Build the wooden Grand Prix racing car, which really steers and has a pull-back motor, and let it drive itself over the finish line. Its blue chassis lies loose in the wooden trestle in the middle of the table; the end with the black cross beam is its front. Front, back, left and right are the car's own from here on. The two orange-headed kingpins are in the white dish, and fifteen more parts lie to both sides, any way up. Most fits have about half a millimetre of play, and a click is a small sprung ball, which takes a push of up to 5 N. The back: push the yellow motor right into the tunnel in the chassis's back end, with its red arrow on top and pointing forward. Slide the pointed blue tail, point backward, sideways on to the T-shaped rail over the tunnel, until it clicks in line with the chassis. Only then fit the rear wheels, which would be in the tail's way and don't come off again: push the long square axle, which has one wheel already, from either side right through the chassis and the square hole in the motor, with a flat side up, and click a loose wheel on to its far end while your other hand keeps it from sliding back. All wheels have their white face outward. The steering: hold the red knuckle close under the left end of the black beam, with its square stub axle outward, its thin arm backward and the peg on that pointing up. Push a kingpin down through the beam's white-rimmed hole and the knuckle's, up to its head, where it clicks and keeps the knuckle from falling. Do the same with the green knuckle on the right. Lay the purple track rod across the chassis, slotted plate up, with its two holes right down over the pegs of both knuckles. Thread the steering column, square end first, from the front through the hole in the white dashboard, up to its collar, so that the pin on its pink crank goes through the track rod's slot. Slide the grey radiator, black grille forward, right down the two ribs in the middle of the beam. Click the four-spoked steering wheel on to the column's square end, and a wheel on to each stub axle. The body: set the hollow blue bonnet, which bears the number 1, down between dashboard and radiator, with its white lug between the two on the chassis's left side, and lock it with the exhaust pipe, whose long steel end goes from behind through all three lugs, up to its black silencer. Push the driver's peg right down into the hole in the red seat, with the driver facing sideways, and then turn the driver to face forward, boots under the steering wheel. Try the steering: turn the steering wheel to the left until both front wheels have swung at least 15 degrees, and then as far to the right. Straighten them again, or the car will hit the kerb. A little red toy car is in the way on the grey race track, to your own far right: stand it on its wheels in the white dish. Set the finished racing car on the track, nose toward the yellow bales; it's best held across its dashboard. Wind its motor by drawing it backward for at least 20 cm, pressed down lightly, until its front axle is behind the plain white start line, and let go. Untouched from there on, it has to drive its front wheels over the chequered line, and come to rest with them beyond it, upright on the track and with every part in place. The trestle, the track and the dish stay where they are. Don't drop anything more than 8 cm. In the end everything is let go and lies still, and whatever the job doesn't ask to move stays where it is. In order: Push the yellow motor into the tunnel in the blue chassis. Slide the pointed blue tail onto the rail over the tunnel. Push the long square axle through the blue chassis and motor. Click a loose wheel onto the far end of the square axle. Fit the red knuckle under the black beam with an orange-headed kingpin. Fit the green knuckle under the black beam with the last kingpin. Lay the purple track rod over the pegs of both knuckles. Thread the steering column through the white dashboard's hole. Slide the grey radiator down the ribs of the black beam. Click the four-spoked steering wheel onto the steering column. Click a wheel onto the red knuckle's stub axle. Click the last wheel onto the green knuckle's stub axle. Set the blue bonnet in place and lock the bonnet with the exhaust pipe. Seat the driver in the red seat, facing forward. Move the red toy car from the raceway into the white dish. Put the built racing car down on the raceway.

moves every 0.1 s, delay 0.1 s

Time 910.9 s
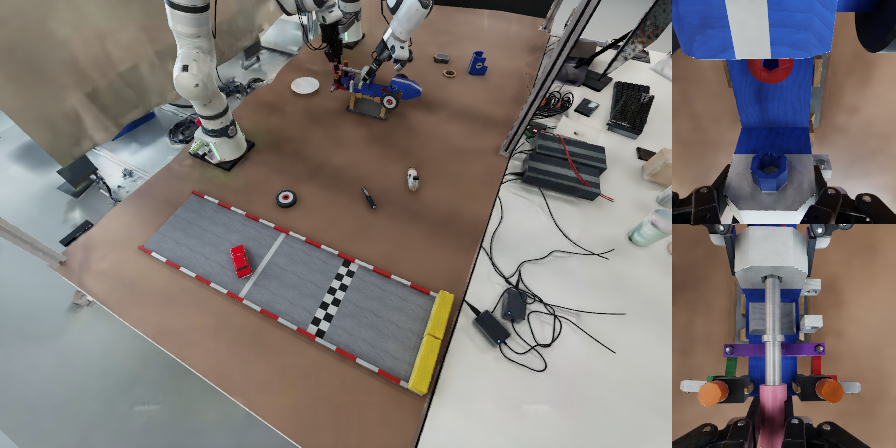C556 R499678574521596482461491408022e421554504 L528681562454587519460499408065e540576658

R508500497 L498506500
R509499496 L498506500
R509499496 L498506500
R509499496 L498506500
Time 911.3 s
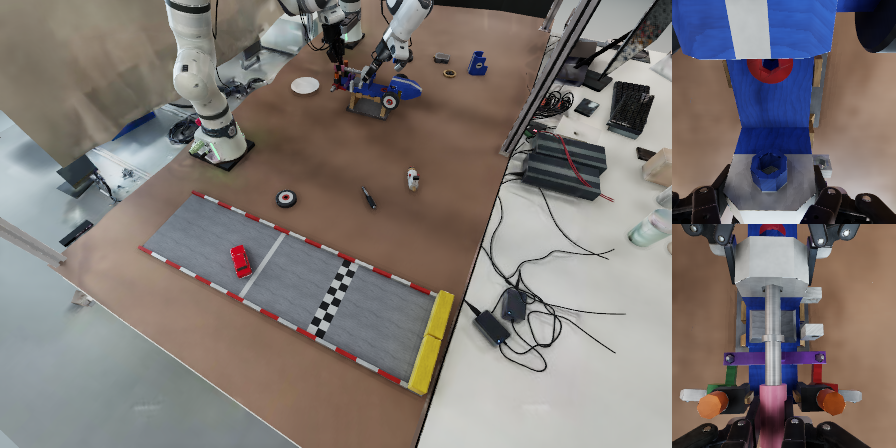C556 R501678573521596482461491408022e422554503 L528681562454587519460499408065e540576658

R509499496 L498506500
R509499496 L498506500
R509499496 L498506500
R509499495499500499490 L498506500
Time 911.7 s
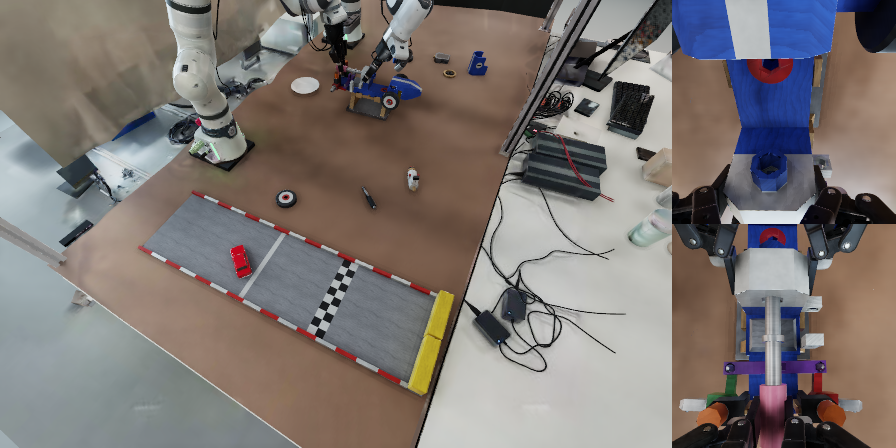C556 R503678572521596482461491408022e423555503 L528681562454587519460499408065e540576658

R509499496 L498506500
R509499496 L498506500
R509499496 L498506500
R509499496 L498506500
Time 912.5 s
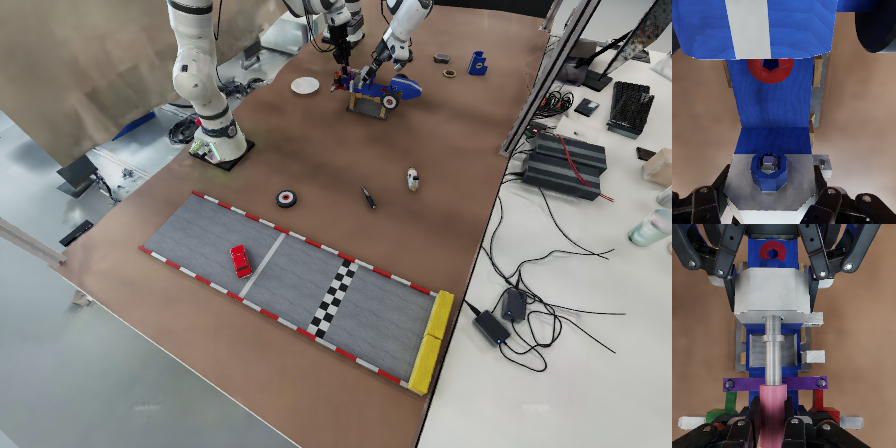C556 R507678570522596482461491408022e425556503 L528681562454587519460499408065e540576658

R513498493 L492506503
R513498493 L491506503
R513498493 L491506503
R514497492 L491506503
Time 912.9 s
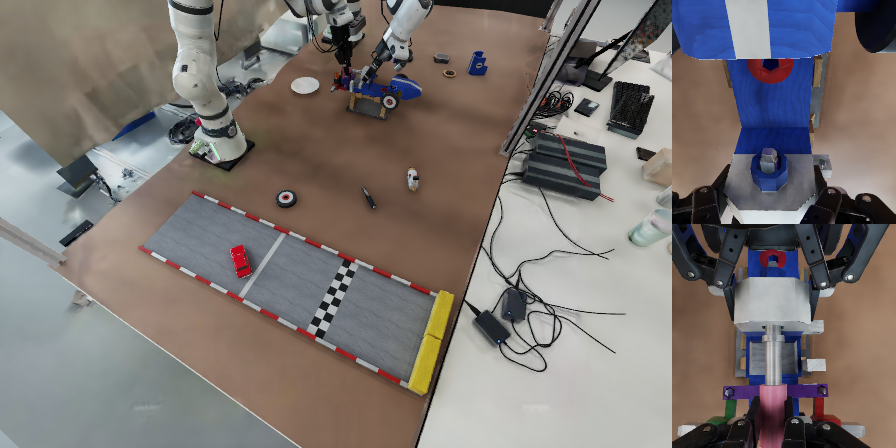C556 R509678570521596482461492408022e426556502 L528681562454587519460499408065e540575658

R513497493 L491506503
R511497493 L491506503
R510496494 L491506503
R510496494 L491506503
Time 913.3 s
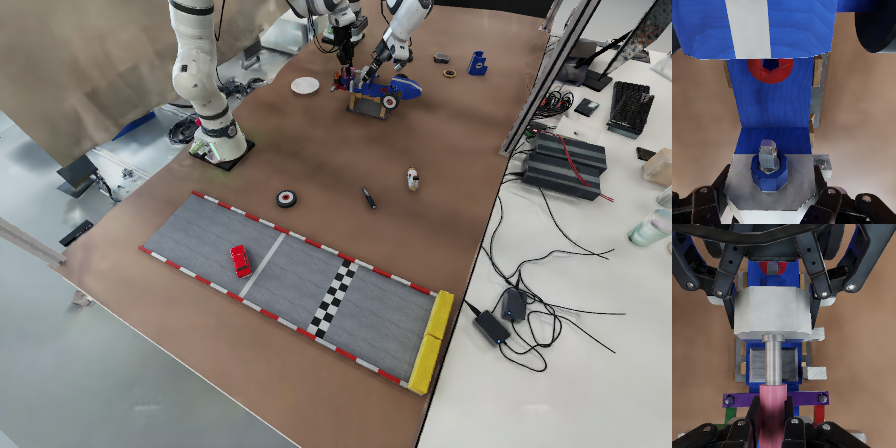C556 R510679569521596482461492408022e426556502 L528681562454587519460499408065e540575658

R510496494 L491506503
R510496494 L491506503
R510496494 L491506503
R510496494 L491506503
R510496494 L491506503
R510496494 L491506503
R510496494 L491506503
R505498497 L495503502
R500499500500500500490 L499501501500500500490
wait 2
R500499500500500500514 L499501501500500500516
R500499500500500500513 L499501501500500500516
R500499500500500500513 L499501501500500500516
R500500500500500500506 L502502501500500499511
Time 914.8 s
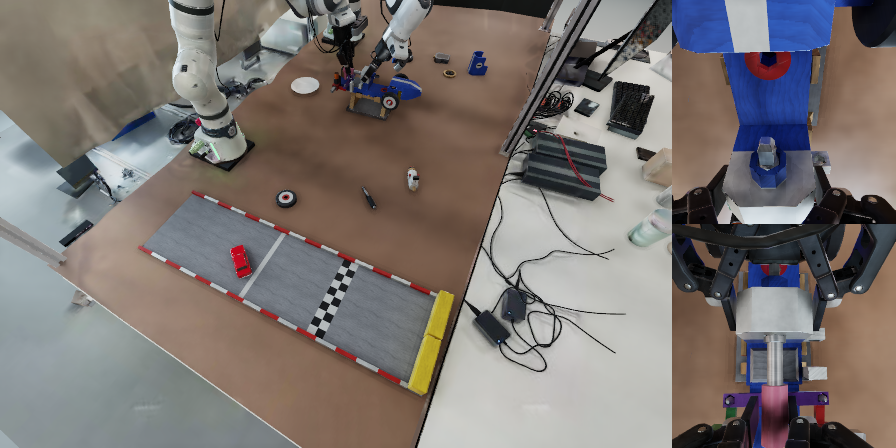C556 R510678569521596482461492408036e426556502 L526680561453586518460498408080e540575658

L508504501
L510505500
L509505500
L507504499
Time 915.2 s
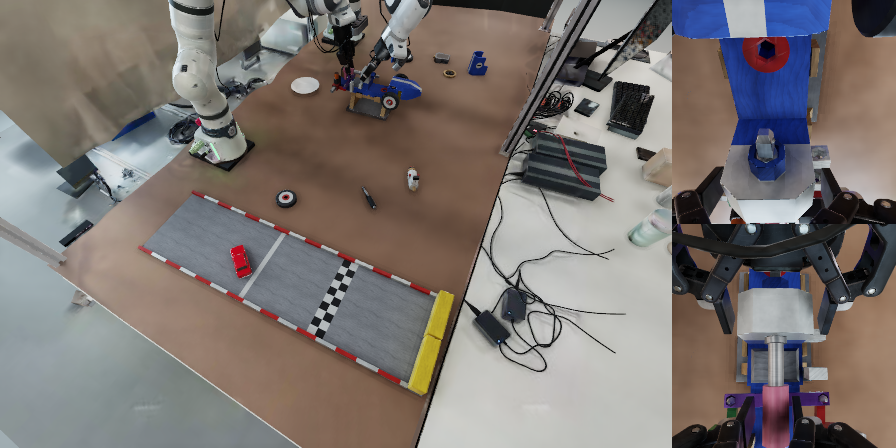C556 R511678569522596482461492408035e426556502 L527680562453587518460498408081e540575659

L504503499
L502502499
L501502499
L501502499
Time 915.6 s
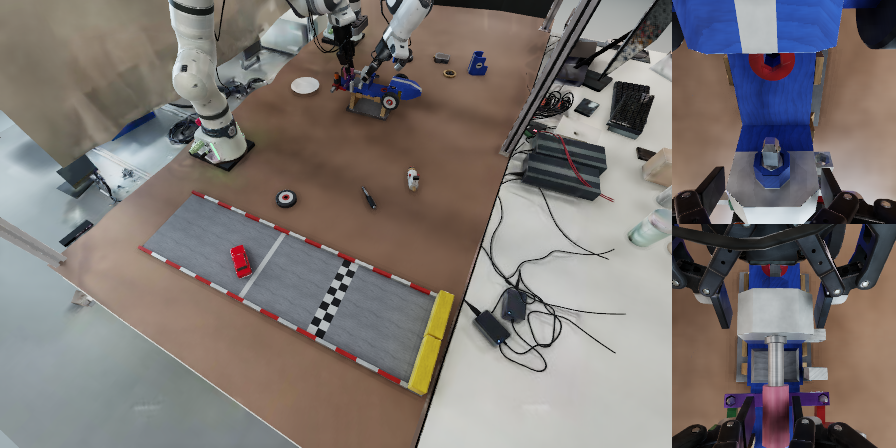C556 R511678569522596482461492408035e426556502 L528681562454587518461498408081e540575659

L501502499
L501502499
R495483503 L509486496
R492466506 L516470492
R490453508498494500540 L533459499500501500506
R489445508496489500540 L545452509501501500506
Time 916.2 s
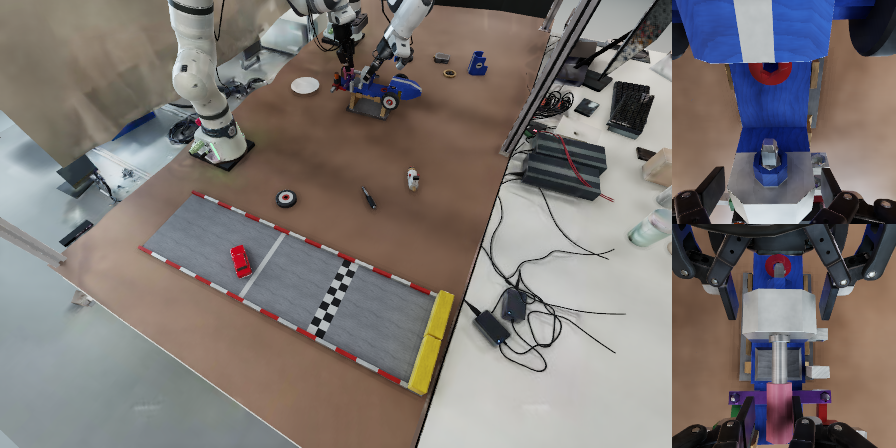C556 R510674571522596483463493407037e424555502 L531677560455588517461498408083e540574660

R491453505494486500540 L550462522501501500505
R493465502493485501540 L548473530
R495476499493485502533 L543484535501502500500
R496485498495489502524 L527492531
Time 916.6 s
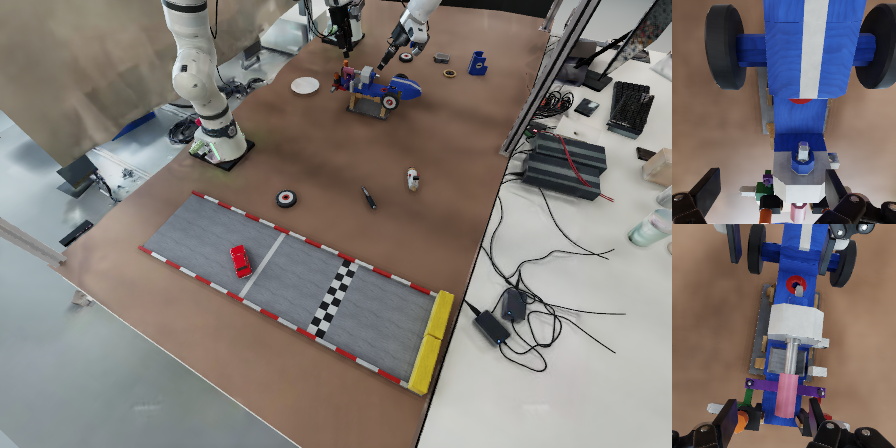C556 R509663574527595482478488403072e419553502 L547668565457589515462498407087e543572663

R498487499495489502516 L524495534
R499486499495488501507 L524496537501503500500
R500483500494486501500 L529497540
R500484499495490500500 L524496534500502499500
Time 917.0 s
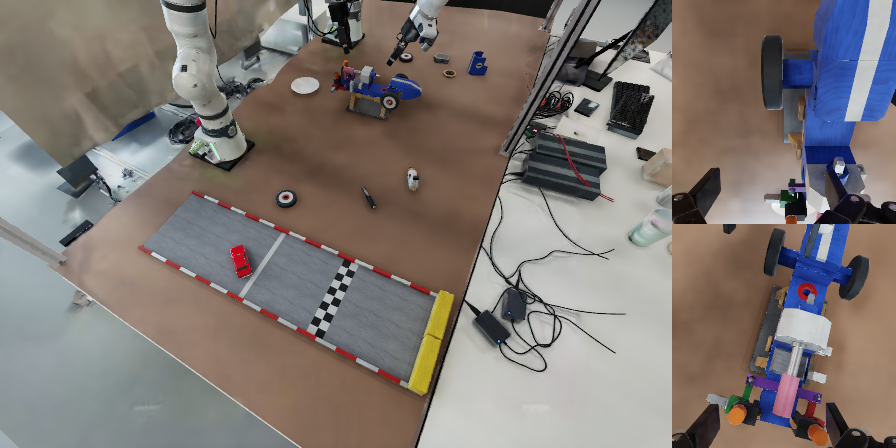C556 R510661574528595483491485402088e418552502 L555669572458589516461499408087e544569667

R502483499494489500500 L525497535
R503483499494488500500 L526498535499502499500
R504482500493486500500 L529500537499502498500
R502484499494489500500 L523500531
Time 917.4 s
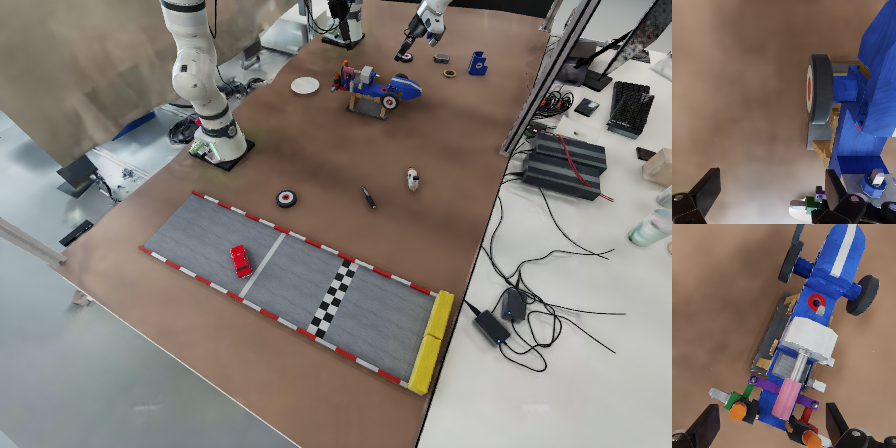C556 R511658576530594483504481402088e417552502 L564669581459590517461500408087e545566671

R503484499494489500500 L524501532
R503484499494488499500 L526502533498501498500
R504483499493486499500 L530503536498501498500
R503485499494489499500 L523501530
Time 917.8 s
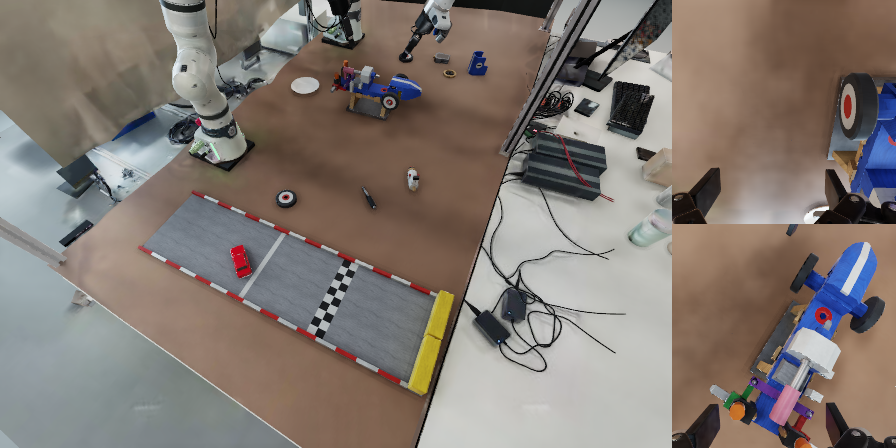C556 R512656577533593483517477404088e417552502 L572671589461591516461500408087e546563675

R504484499494489499500 L523501531
R505484500494487500500 L524502532498502498500
R506483500494486500500 L528504535498502498500
R504485500495489500500 L522503529
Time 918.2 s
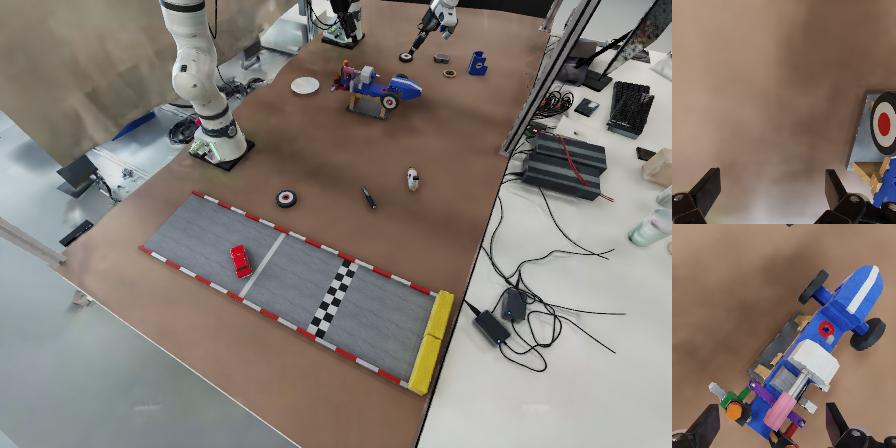C556 R514653578535592484529473408088e417552502 L581672598463591516461500408087e546561679

R505485500494489499500 L523503530
R505485501494487499500 L524504531498502499500
R506484502494486499500 L528506534498502498500
R505486501495489499500 L521504529
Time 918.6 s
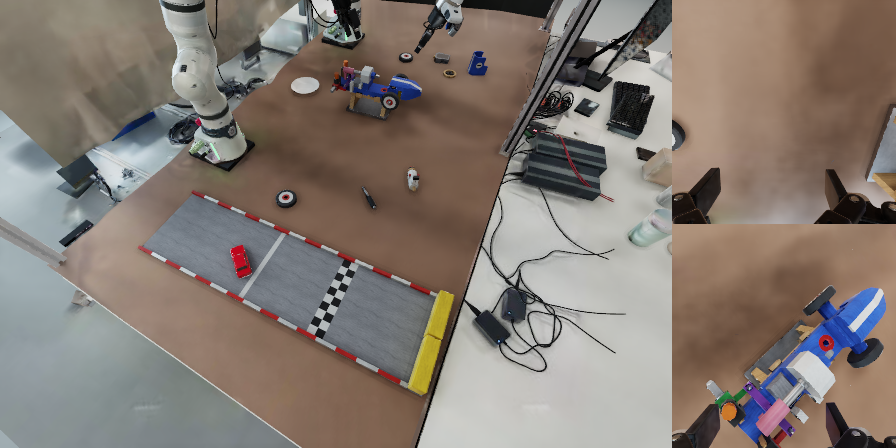C556 R515651578537591485541469414088e416552502 L589675606464592515461500408087e547560682

R506485501495488499500 L522504530
R506485502495487499500 L523504531499501498500
R507484503495485499500 L527506534
R506486503496489499500 L520504528
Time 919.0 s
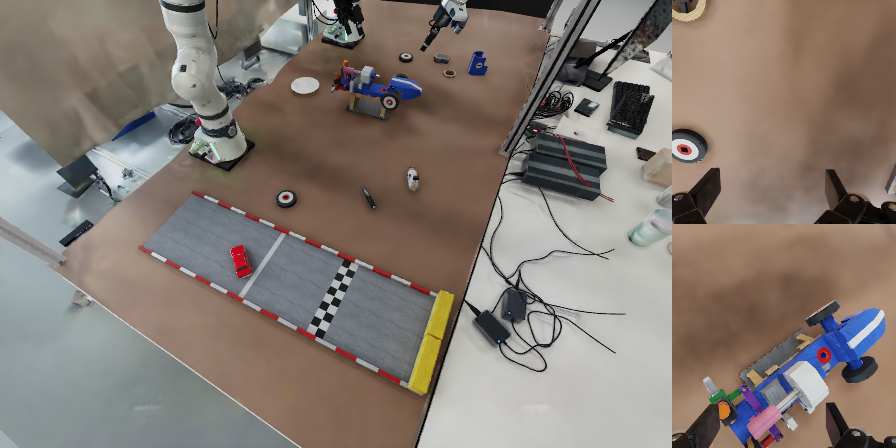C556 R517648579539591485552465422088e416552502 L597677614466593515462501408087e549559684

R507486504496488499500 L521505529498501499500
R508486504496487499500 L523506530498502498500
R509486505496485499500 L527508534498502498500
R508488505497488499500 L520505528
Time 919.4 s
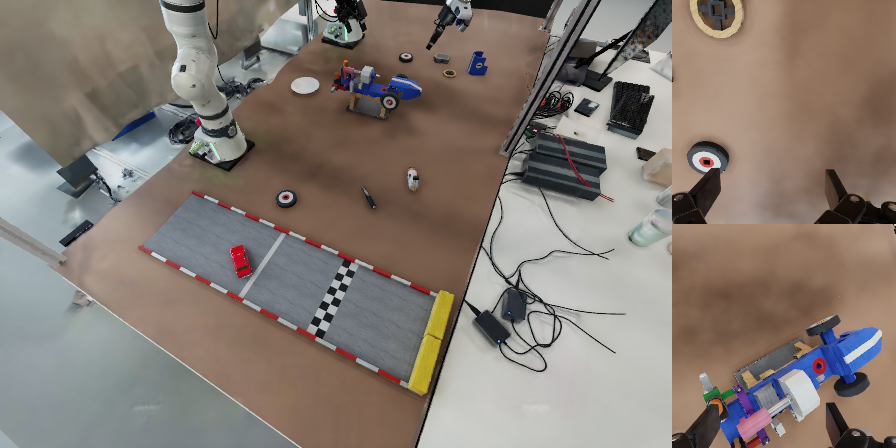C556 R519646580541590486561462431088e416552502 L605680623468594514462501408087e550559686

R508488505497488498500 L521506529
R508488506497486498500 L522508530498501499500
R509487507496485499500 L526510533498502498500
R508488506497488499500 L520508527
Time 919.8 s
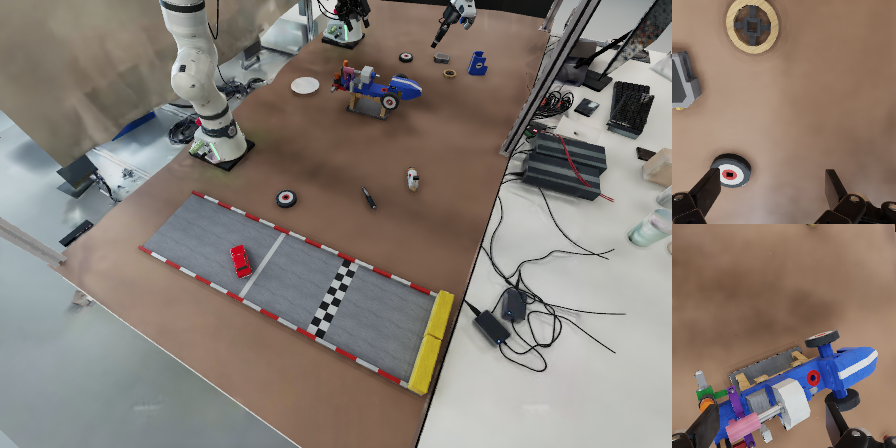C556 R521644581543589489570459441088e417552502 L613682631470594513462500408087e552559688

R509487506497488499500 L521510528
R509488507497486499500 L522511528499501499500
R510488508496484499500 L526514531
R509490507497488499500 L521513525499501499500
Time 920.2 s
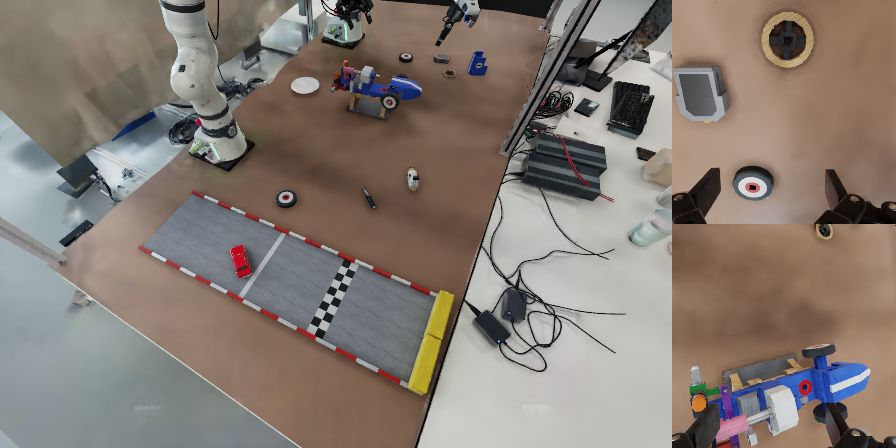C556 R523642582545589491577456453088e417552501 L620685640472595512462501408087e554559690

R509490507497488499500 L522516526
R510490508497487499500 L523519527498502499500
R511489510497485499500 L526522530
R510491509498488499500 L521518525
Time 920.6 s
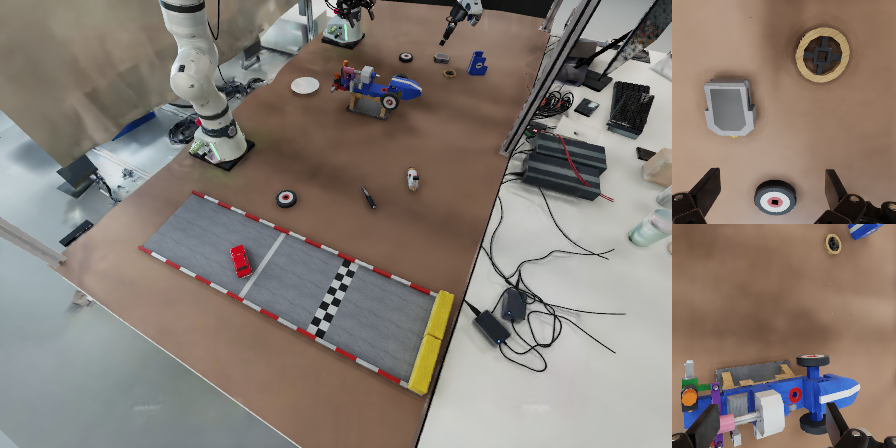C556 R525639582546588492582454465088e417552501 L627689648474596511462501408087e556561692

R511491509498487500500 L520522525
R511491510497485500500 L519525524499501500500
R512491510497484500500 L520527524
R509492509499488500500 L515523519
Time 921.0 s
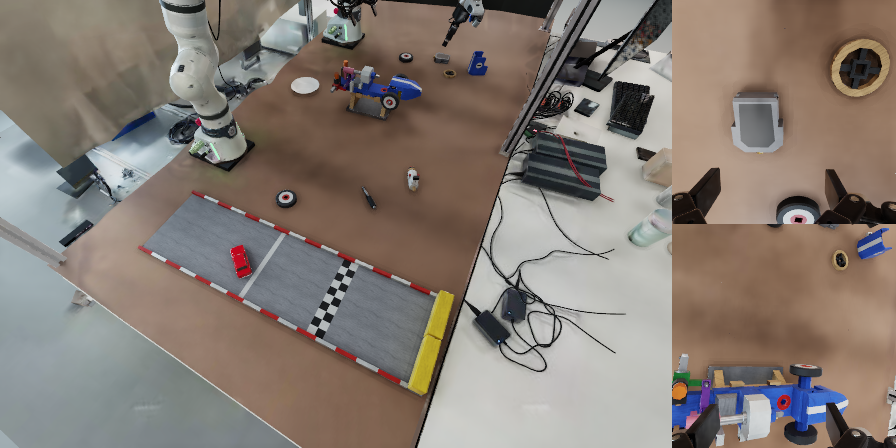C556 R527638584547588495586453479088e418552501 L633694656475596511462500408087e560563693

R510492510498486500500 L508524513
R510491510498485500500 L502524507
R511490511497485500500 L499523504
R512490511497484500500 L498518503
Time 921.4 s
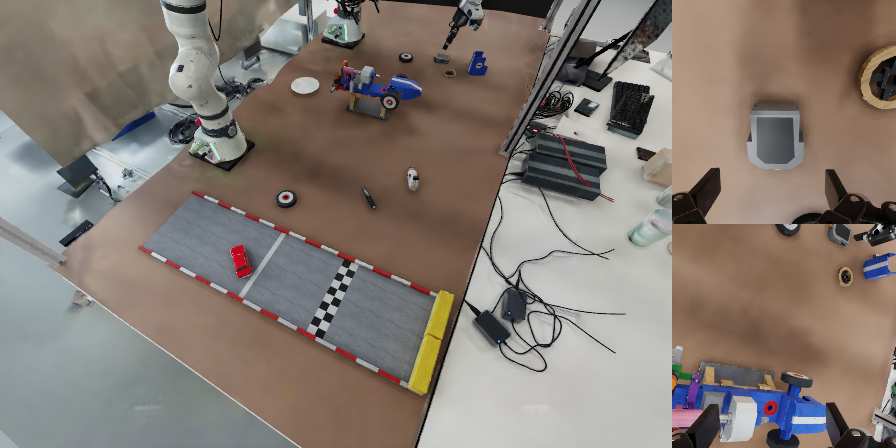C556 R530636585548588498587452493088e419552500 L635701660475596511462500408087e563565693

R512490512497484501500 L499511502
R511491512498485501500 L500506501
R510491511499488501500 L500503501
R509492511500490501500 L500502501
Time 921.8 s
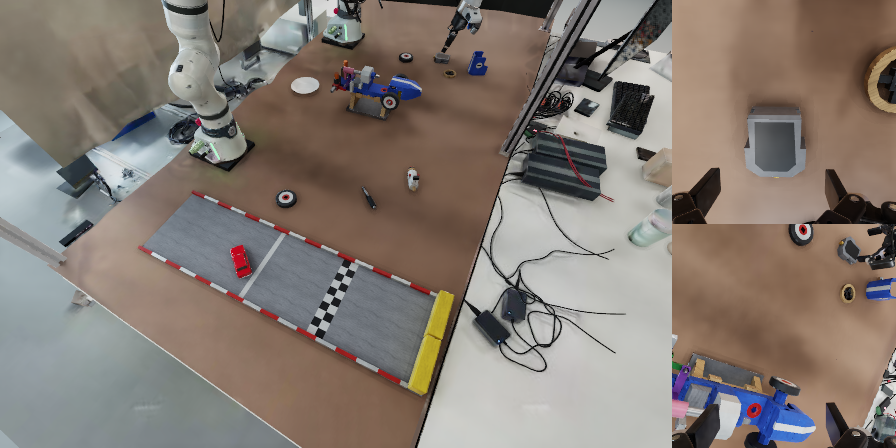C556 R533634586549587500587452509088e421553500 L635703660475596511462500408087e564566692

R509492511501492501500 L500503501
R509492511501493501500 L500503501
R507493510502495501500 L500502501
R504495509502497501500
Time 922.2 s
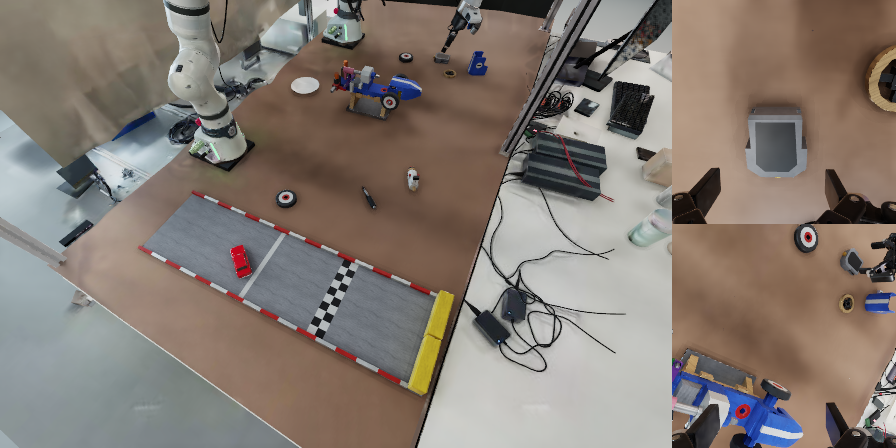C556 R535632587549587502586452516088e422554499 L635703661475596511461500408087e564566692

R502496508
R501497507 L500500498
R501496507 L500500497
R501496506 L500500498
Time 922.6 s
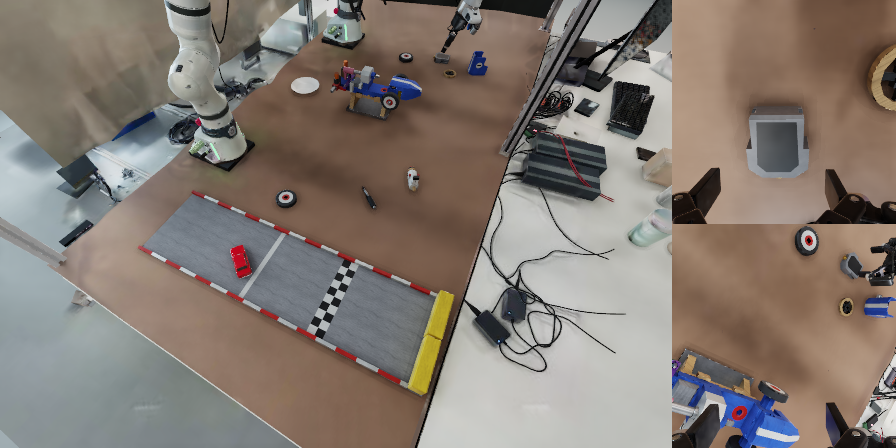C556 R535632588548587503586452517088e423554499 L635704661474596511461500408087e564566692

R500497505
R500499503
hold
hold
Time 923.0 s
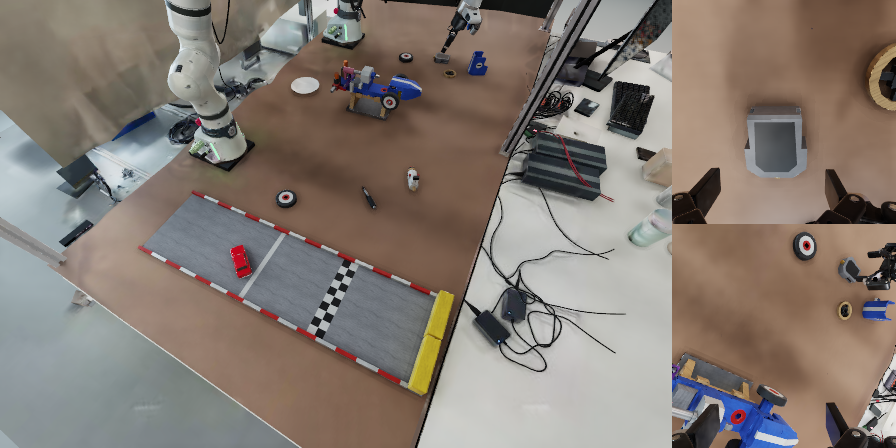C556 R536631589548588505586452516088e424554499 L634704660474596510461500408087e564566692

hold
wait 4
L498508500500500499500
L497516501
L497516501
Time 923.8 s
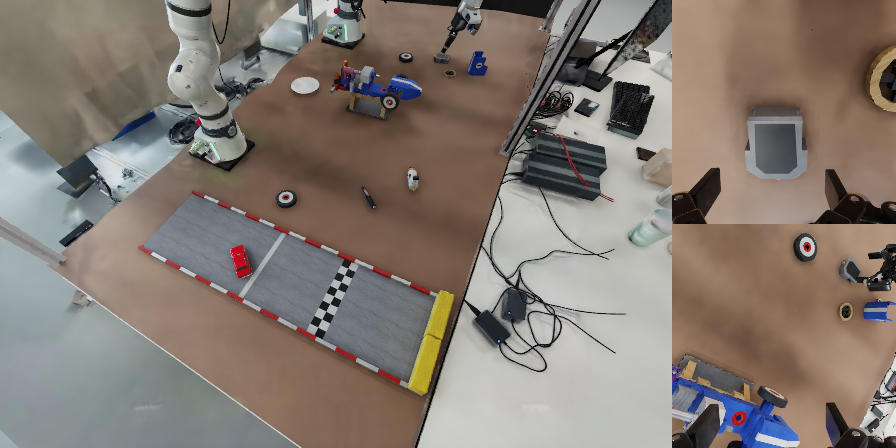C556 R536632589548588505586452516088e424555499 L635705660475596510461500408087e565567692

L495519502
L494518502
L494517502
L494513502
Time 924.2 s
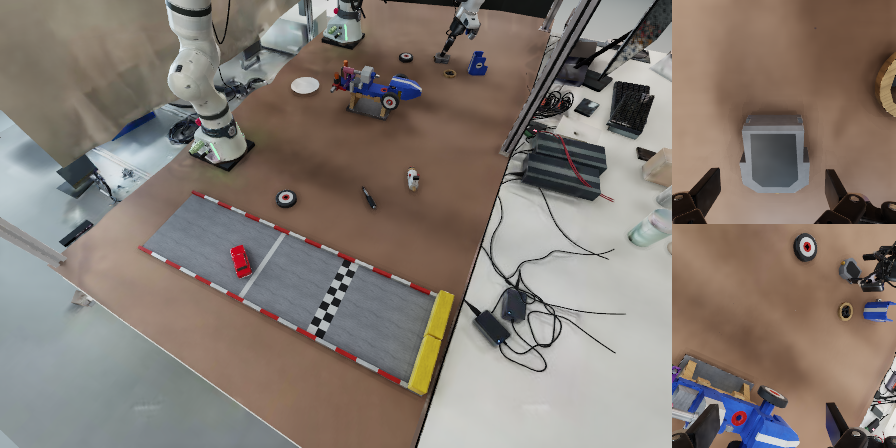C556 R536632589548588505586452516088e424555499 L634710660474596511460500408087e567569691

L494511502
L494510502
L494509502
L494508502
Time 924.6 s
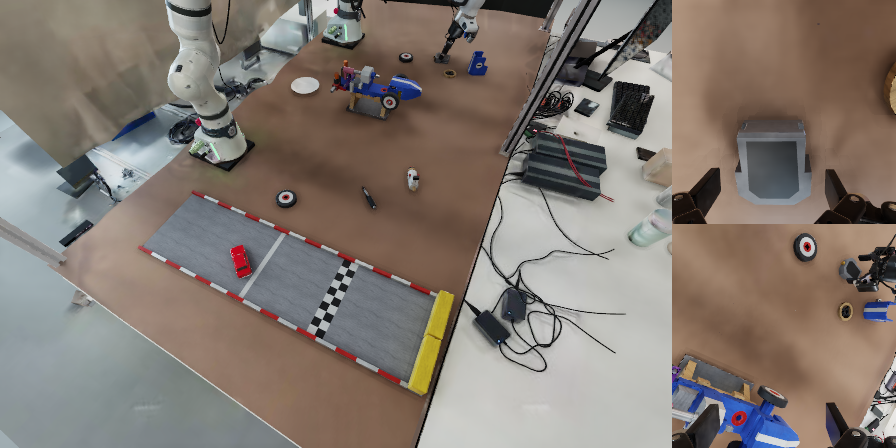C556 R536632589548588505586452516088e424555499 L634713661474596511460500408087e568570690

L494508502
L494508502
L494506502
L495504502
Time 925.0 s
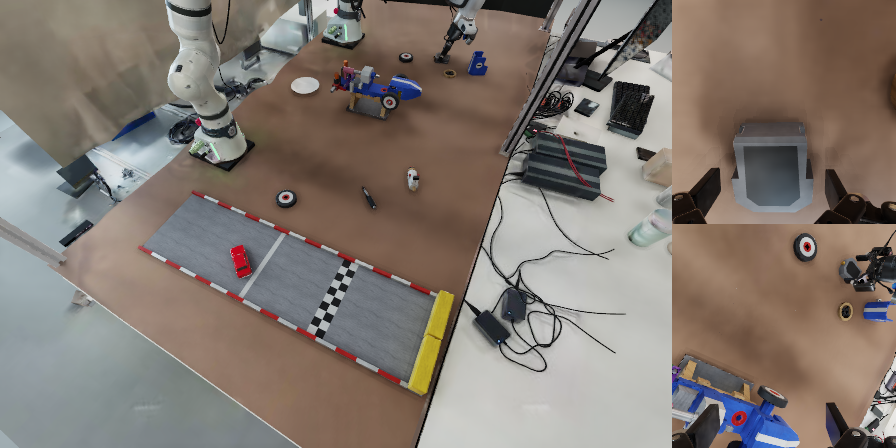C556 R536632589548588505586452516088e424555499 L633715661474596511460500408087e568571690

L495502501
L496500501
L496500501
L496500501
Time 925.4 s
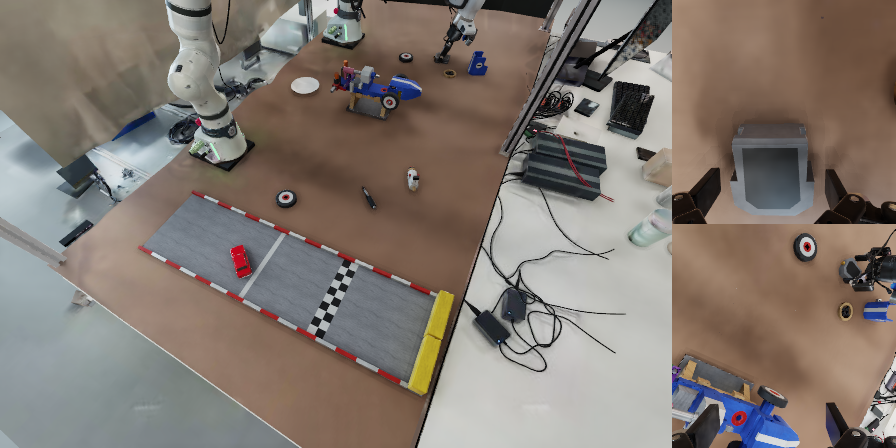C556 R536632589548588505586452516088e424555499 L633716661475596511460500408087e569571690

L495500501
L496498501
L497497500
L498495500
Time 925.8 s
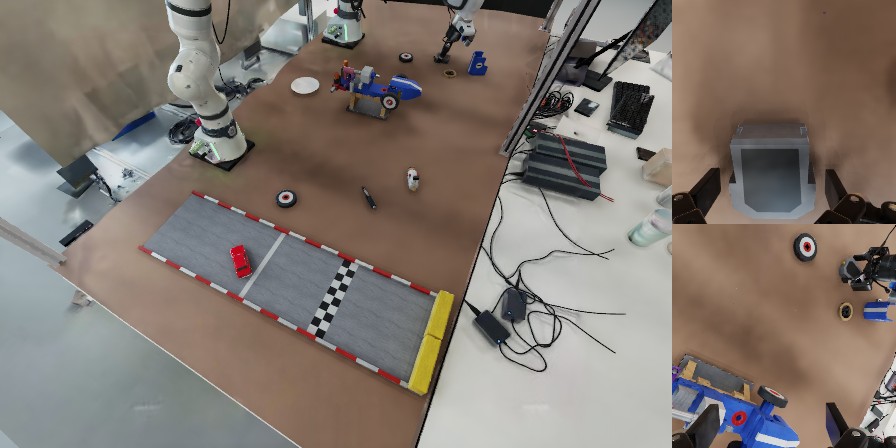C556 R536632589548588505586452516088e424555499 L632717661475596511460500408087e568571690

L498495499
L498496499
L499498499
L499500500499500500460
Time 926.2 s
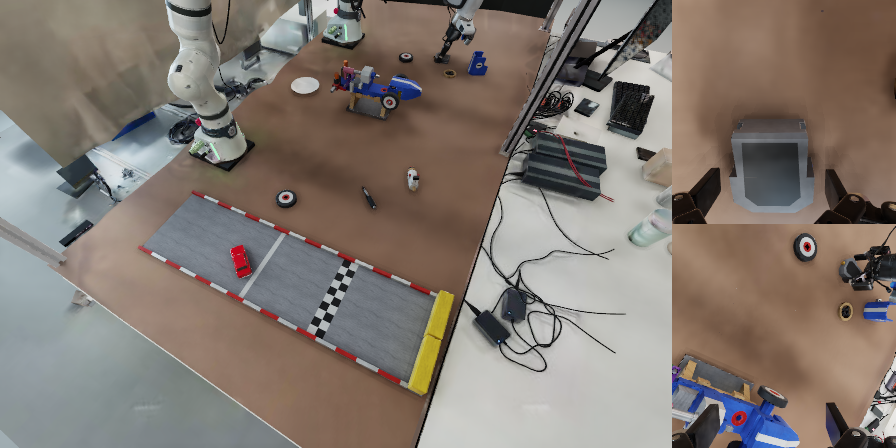C556 R536632589548588505586452516088e424555499 L632715661476596510460500408087e568570690

L500501500500500500460
L500502500500500500460
L501501500500500500460
L501501500500500500460
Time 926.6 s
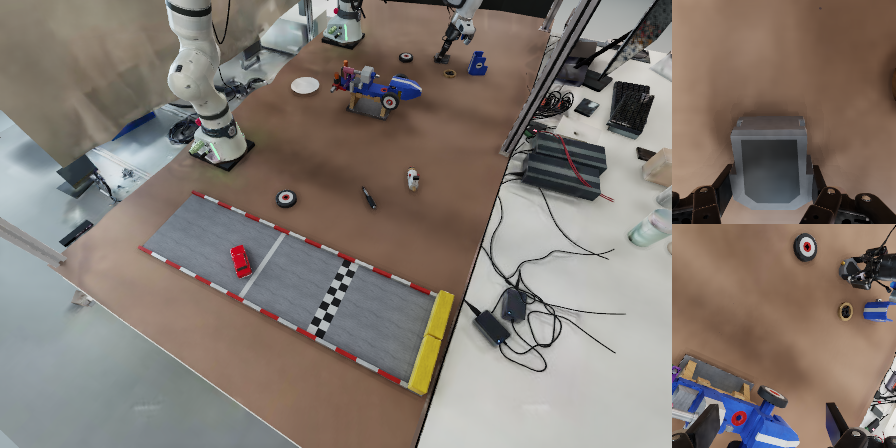C556 R536632589548588505586452516088e424555499 L632715661476596510460500408065e567570690

L501501500500500500460
L501501500500500500460
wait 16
L500486499
R500501500 L499471498
L498468498
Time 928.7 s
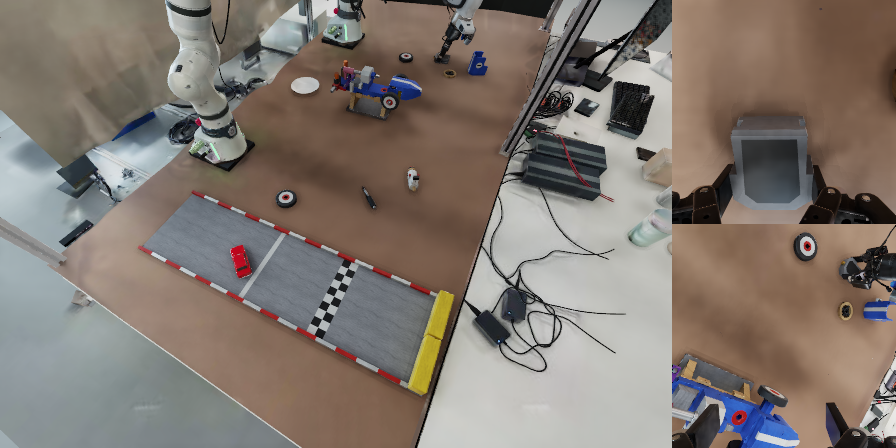C556 R536632589548588505586452516088e424554499 L632715661476597510461500408065e567569690

L488460492500497503490
L477455488500494506490
L469453484500492508490
L464453480501490509490
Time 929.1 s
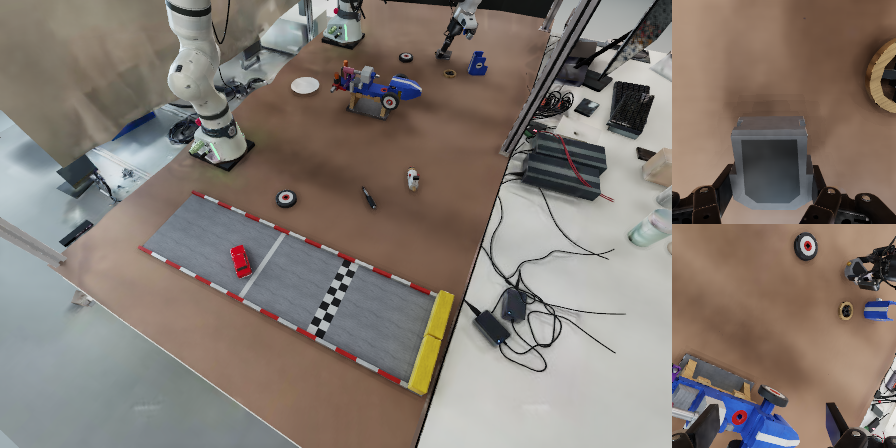C556 R536632589548588505586452516088e424554499 L630706658474596508463498407065e563566691

L460455478501488511490
L458458477501487512490
L458460476501487512490
L459461476502488513490
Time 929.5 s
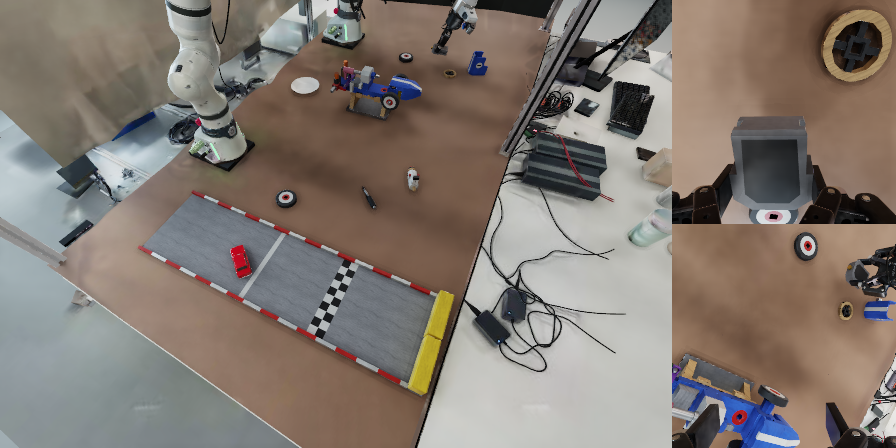C556 R536632589548588505586452516088e424554499 L620697650464593504474493404065e559563692

L459462475502488513490
L459462475502488513490
L460463474502489513490
L460463475502489513490
